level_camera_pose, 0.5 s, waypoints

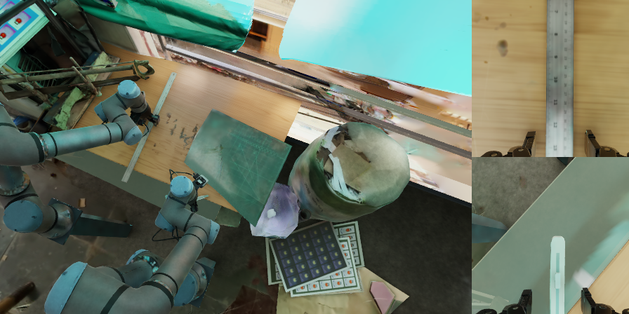R -193 1248 193, 0 100 0, -31 0 95, 54. L -432 1257 588, -1 100 0, -95 0 31, 54. Camera 1273, 0 95 30, 100 0 0
R452812298500600500469500595054 L392814397499600500405500531054

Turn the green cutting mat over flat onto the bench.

R452807298500600500469500595054 L392812397500600500405500531054
